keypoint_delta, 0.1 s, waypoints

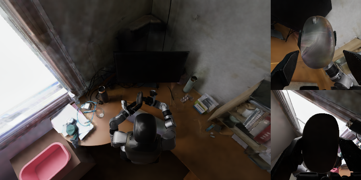R 52 928 435, -84 -53 13, -41 77 49, 62. L 38 937 398, 75 -6 65, 37 -78 -50, 82. Camera 1164, 1 88 47, 100 -2 0

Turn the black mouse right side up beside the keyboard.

R501499500495510505504492494 L505502507500501500499501500
